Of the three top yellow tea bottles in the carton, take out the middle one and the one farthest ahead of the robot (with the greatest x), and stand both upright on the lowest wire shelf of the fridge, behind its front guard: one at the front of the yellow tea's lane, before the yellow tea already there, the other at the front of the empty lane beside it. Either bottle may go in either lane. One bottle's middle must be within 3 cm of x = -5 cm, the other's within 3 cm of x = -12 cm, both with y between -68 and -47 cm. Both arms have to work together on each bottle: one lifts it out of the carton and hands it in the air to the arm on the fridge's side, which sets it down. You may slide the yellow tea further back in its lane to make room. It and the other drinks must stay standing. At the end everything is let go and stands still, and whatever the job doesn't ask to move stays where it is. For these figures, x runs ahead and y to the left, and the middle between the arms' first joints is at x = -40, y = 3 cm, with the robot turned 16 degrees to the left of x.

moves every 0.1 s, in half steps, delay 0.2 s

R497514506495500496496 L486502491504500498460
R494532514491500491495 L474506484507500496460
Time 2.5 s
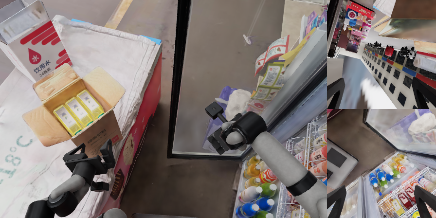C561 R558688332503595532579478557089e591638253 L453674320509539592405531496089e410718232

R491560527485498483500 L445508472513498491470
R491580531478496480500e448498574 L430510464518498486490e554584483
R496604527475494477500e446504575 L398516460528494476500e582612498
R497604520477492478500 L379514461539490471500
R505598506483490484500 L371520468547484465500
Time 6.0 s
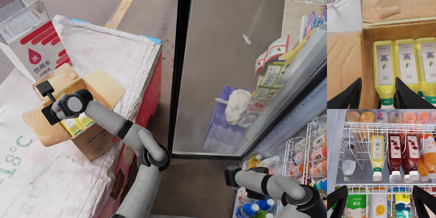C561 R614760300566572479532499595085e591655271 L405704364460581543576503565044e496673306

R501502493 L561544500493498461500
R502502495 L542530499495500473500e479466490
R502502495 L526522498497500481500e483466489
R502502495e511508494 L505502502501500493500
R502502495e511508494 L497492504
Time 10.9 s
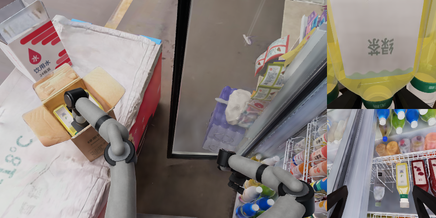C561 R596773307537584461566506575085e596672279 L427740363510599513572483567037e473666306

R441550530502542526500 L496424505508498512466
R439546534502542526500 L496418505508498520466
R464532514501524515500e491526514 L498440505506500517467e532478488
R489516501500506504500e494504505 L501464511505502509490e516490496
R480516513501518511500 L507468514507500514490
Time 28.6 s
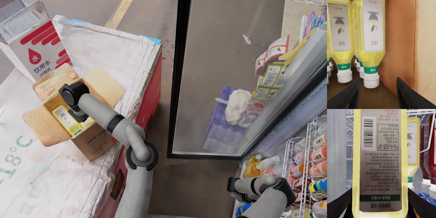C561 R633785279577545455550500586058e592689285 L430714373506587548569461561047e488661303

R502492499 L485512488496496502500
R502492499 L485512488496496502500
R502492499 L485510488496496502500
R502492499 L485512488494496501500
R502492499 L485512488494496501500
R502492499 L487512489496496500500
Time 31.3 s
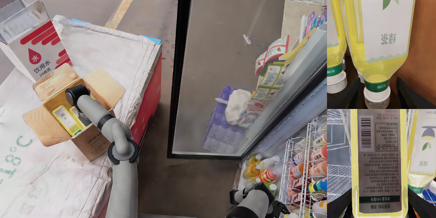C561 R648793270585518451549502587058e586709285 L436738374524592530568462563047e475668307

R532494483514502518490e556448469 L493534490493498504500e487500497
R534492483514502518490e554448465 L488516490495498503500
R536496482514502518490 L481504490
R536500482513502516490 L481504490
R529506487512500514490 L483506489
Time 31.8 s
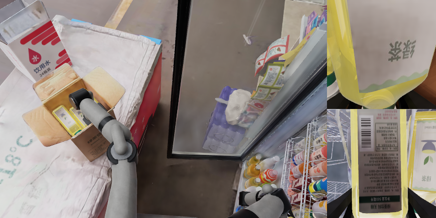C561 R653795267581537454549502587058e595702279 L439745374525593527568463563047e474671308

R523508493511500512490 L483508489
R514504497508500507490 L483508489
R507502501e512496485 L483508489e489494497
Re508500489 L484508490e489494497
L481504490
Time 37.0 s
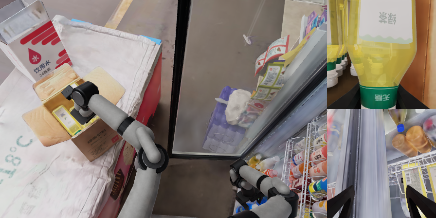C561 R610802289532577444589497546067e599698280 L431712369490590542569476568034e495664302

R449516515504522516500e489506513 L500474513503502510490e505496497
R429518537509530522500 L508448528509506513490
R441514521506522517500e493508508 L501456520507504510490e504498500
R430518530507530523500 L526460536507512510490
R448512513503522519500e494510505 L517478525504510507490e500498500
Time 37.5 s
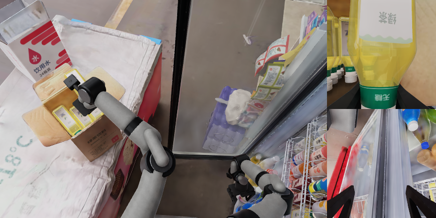C561 R598807295508584446597506524067e597701282 L434702375484586549574477564034e500663300

R433516528507532523500 L535468542505518509490
R411516541508542534500 L556470552505524509490
R402518550511550539500 L576468564506532511490
R401516544509550540500 L591480559502536508490
R407514541508548541500 L606484558501538506490
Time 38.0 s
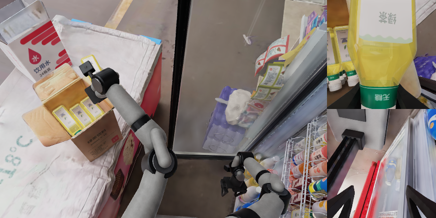C561 R585811303478586455597524497067e596704283 L447698386490584554585479549034e501663300

R410512544506548542500 L611502542497538504490
R411508546507548544500 L607520524492536502490
R413504545509546543500 L595552501483532498490
R416502546507546544500 L585572486479526495490
R423498547507546544500 L559594465473518491490
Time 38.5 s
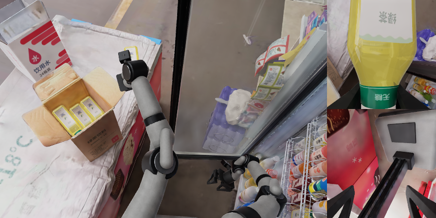C561 R567813315437575480575554463067e595711282 L479701396510586550596479517034e501662300

R425498546507546544500 L545608452467514488490e476502506
R425494543508546546500 L519616445466504486490e467506510
R428492544508546546500 L490608449470498486490
R432490542506546546500 L464600451474490489490
R434488543506546546500 L464614444469486484490
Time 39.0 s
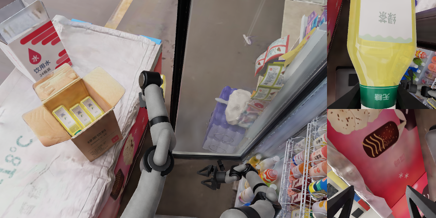C561 R552814326414548515533577445067e593721278 L498729384530593521594468508033e498665301

R438484541508546546500 L474622432468482481490
R441484539508546546500 L478618426468480481490
R448480534506540542500 L485614422469480480490
R449478533506536537500 L492612423470480477490
R465478527505526527500 L504612424476478472490
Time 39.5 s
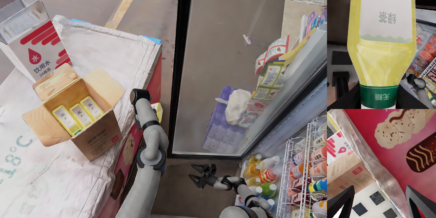C561 R540812335415516551483582446067e590732273 L496757368544590501586457528033e495674304

R473480521504518521500 L511614425479478468490
R482482518505510513500e495520482 L528610427485480463490
R487484514505506509500e497518481 L543608435491478457490
R483492502 L558602438496480453490e495582498
R485496497 L562598441498480449490e489596497
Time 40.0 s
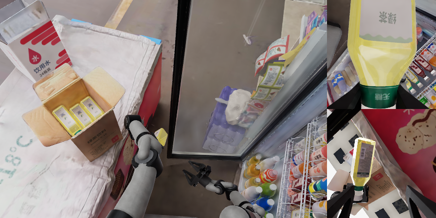C561 R536810340424502565462580453067e587738269 L504783350570572496564440548033e491688306

R488494499 L559582449502484456490
R490492503 L562568454504486460490
R488490504 L539542475506488472490
R488492504e499512485 L519528485504490482490e502542490
R488490506e499512485 L499516494501494493490e506524495
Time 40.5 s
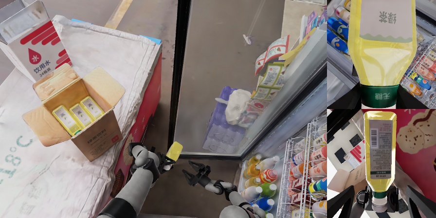C561 R535810340424502565462580453067e587739267 L521802338592539508529420553033e488706305

R488494499 L497510495
R485492497 L505504493
R485490501 L504500495
R486490503
R488490504
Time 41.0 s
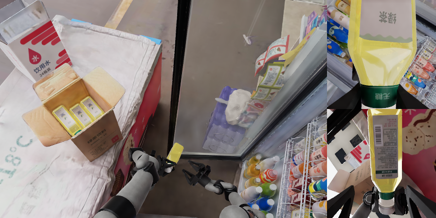C561 R535810340425502566461580454067e587740266 L521805338593534512523418553033e488710304

R490490503
R488490502 L496502497
R488490504 L499502498
R488490504
R488490504
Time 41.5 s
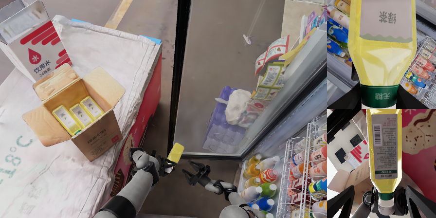C561 R535810340425502566461580454067e587740265 L522805337593534512523418553033e488710303

R490492503
R488490504
R490490503
R488490504
R482494509502504499517 L498504505503500501490
R473496514503508496517 L498508510505498502490
R461498525505514493510 L496512518511498503490
R454504533505518488500 L492516524513498504490
R437504548507518492500e462540479 L493518530516496505490
R427506560509516495500e434550494 L490522532516496505490
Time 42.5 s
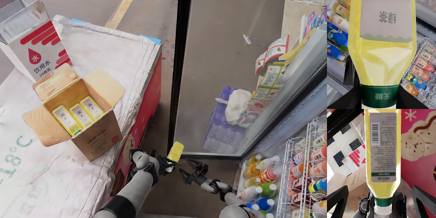C561 R531811344429506570465583458083e586741264 L522806340593533515522416549033e488711303

R424506562513508503500 L488522529514496506490
R429502559514498509500 L488518524513496504490e496516497
R454494560511498508500 L493512517510498502490e501514497
R463480560511500508500 L506504515506498499490
R473476539508500507500 L513500507
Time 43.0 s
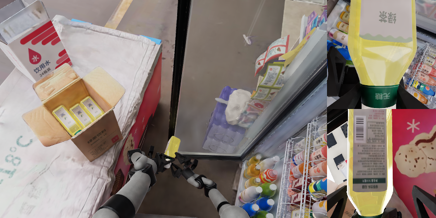C561 R518818355434505575467588465084e572747269 L519811347591535523524412540033e486714303

R474476520504500507500 L506500503
R486480512504500507500
R491486509505500504500
R493488508
R489482510503502505500
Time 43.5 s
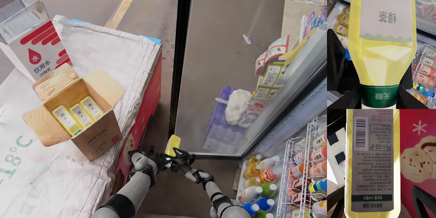C561 R516817360434502575466588467084e564744279 L520812348591534525523411539033e486715303

R492482511503502505500
R492484511505502504500
R497488511
R495488507
R496488509
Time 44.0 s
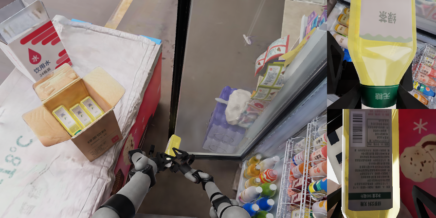C561 R515817360433501575465588468084e564744279 L521812348591534524523411538033e486715303

R494486510
R493486508
R495488507
R495486512
R497486511
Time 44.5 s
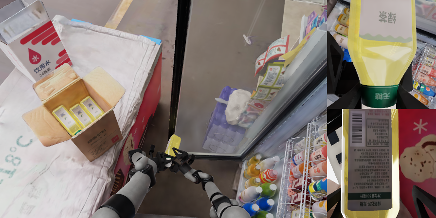C561 R515817360434501575465588468084e564744279 L521812348591534524523411538033e486715303

R495490507
R493486508
R494484510
R494486510
R492484511
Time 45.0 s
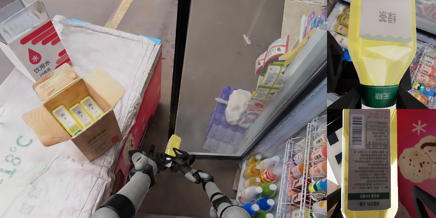C561 R516817360434502575466588468084e564744279 L521812348591534524523411538033e486715303

R494486510
R494484510
R495484512
R494484510
R494484510
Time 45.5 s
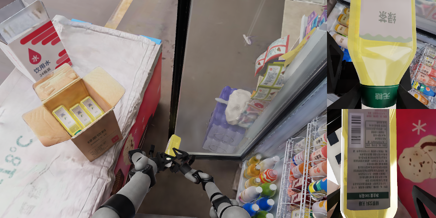C561 R515817360434502575466588467084e564744279 L521812348591534524523411538033e486715303

R494484510
R492482511
R495484512
R497486511
R494486510
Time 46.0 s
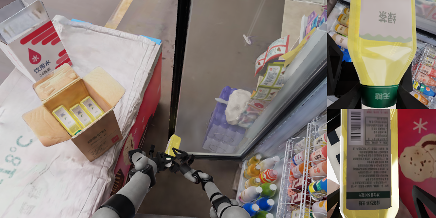C561 R515817360434501575465588468084e564744279 L521812348591534524523411538033e486715303

R496488509
R497486511
R496488509
R496486509
R494486510
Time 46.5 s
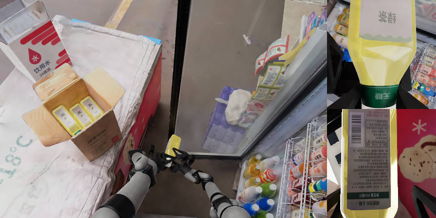C561 R515817360434502575466588468084e564744279 L521812348591534524523411538033e486715303

R498478514
R499470516
R499472516
R505482513
R499490507
R494488510
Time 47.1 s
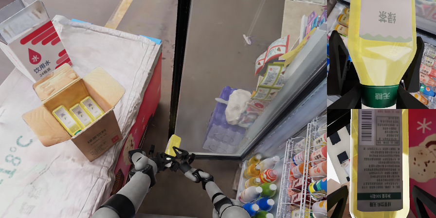C561 R516814361434500575464588468084e566744278 L521812348591534524523411538033e486715303

R493486508
R493488508
R491486509
R493488508
R495488507
R495488507
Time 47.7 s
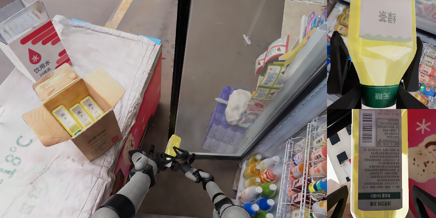C561 R516815361434501575465588468084e566744278 L521812348591534524523411538033e486715303

R493488508
R494488510
R493488508
R497490508
R496486509
R496488509
R494486510
R492484511
R494486510502500504460
R494486510502500504460
R494488510502500504460
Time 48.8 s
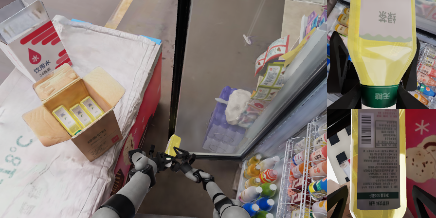C561 R516815360434501575465588468077e566744278 L521812348591534524523411538033e486715303

R493488508504502503460
R495488507504502503460
R491484509503502505460
R492482511
R492484511
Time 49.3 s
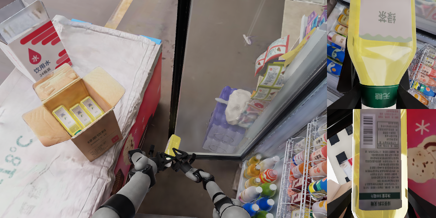C561 R516815361434501575465588468058e566744278 L520812348591534525523411538033e486715303

R492484511
R493486508
R495486507
R493486508
R492482511
R492484511
R492484511
R492484511
R494486510
R493488508
R493486508
R495488507
R496486509
R492484511
R491486509
R493486508
R493486508
R494484510
R492484511
R492484511 L500500500500500500516
R492484511 L500500500500500500516
R495488507 L500500500500500500515
R493484508
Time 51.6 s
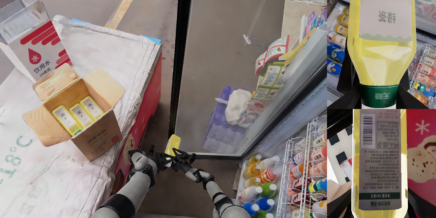C561 R516815361434502575466588468058e566744278 L520812348591534525523410538039e486715303

R492482511
R491478514505502504490
R490480512505500504490
R489476514505500506490 L489496492501498502500
R492480511505500504490 L481490485502496504500
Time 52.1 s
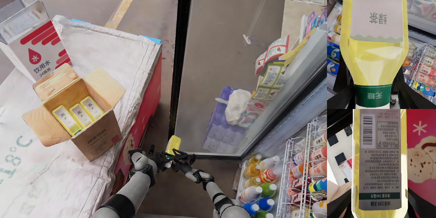C561 R517816360434503575466588467058e566744278 L521811348591534524523410538048e486715303

R499478507505496502490 L466480477501492506500
R508474507505490497490 L460472471499490507500
R526474498505478488490 L457470468495492507500
R539470493504470482490 L455470474494494510500
R552466487504462478490 L465478480494496510500
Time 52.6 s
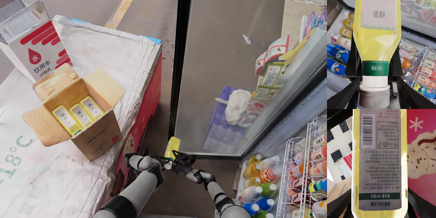C561 R517817357429506570471589464058e569743278 L512808343587539530526412540049e493709302

R553456486508458476490 L478488480492498506500
R555452485506454472490 L497496486494500501500
R556452482504454473490 L502500490
R559454479503454471490 L503502492
R556454478503454471490 L503502492
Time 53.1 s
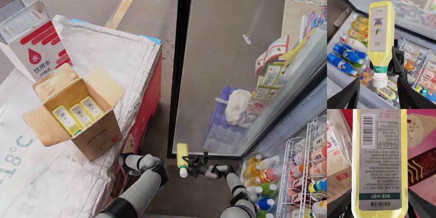C561 R534816347413529540511590458058e581732281 L505804340584545530531415543049e496704303

R556452478503454471490 L504502491
R557454475501456472490 L503502494
R554452474500456473490 L503502494
R557454475499456471490 L503502494
R553452477498456474490 L503502492
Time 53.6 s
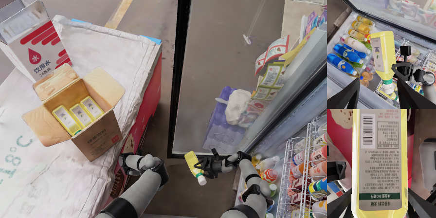C561 R551812334418557501554578468058e588719285 L505804340584545530530415543049e496704302

R551452476498456474490 L503502492
R552454473497456472490 L503502494
R556456473497456472490 L503502494
R557460471494456471490e497442513 L503502494
R557460471492456472490e493442513 L503502494
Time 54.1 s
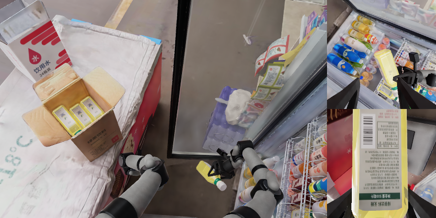C561 R570805323445578469583555492058e592707287 L505804340584545530530415544049e496704302

R557458475492456472490 L503502494
R553458480494456471490 L502502495
R554460474492454472490 L502502495
R567464468489454470490 L500502496
R571464468489458470490e487456505
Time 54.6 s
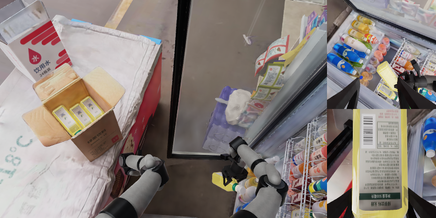C561 R589799313488585449592529526058e592696288 L505804339584545530530415544049e497704302

R566462471490458472490e487458505
R565462478490454472490
R562464484490452472490
R569464480486452469490
R572464474486454469490
